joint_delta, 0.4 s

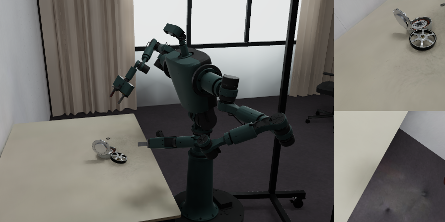R joints 53 -12 95 138 8 -52 -133, 431 -537 119, 56 -6 -83, 33 -90 29, 86. L joints -25 -10 43 -127 3 -21 -39, 514 359 189, 56 -77 -30, -81 -45 -36, 86. Base. Camera 959 1658 844, -36 -87 -34, -92 38 0

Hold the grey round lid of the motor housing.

B508500500
